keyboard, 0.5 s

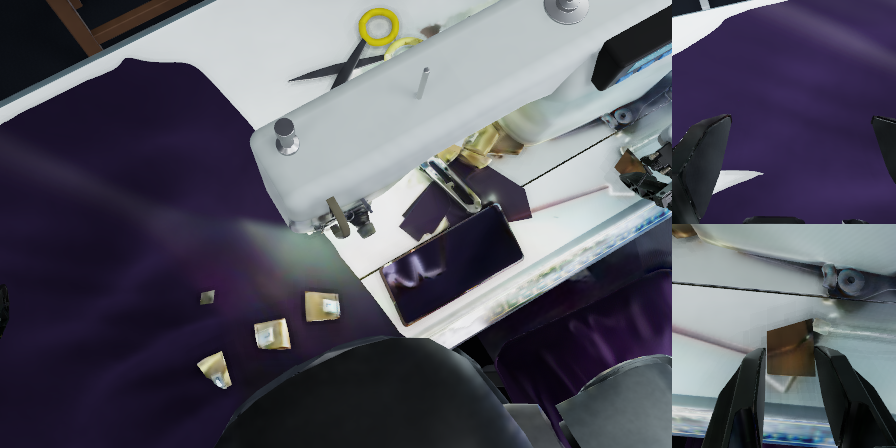R 347 689 235, -37 78 51, 81 1 59, 28. L -368 616 76, -10 61 78, 99 -4 15, 82. Camera 723, 0 97 24, 100 0 0

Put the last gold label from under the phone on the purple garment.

R> d1 x28
